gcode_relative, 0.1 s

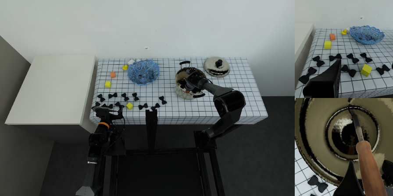R 317 -227 123, 30 -16 -94, -49 -87 0, 53. L 178 257 174, 92 -20 -35, -18 -98 9, 100. Camera -197 43 1008, 46 1 -89, -3 -100 -2

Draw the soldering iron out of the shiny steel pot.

T1 G91 G1 X0.0 Y0.0 Z-0.4 A0.0 B0.0 C0.0 S38.6
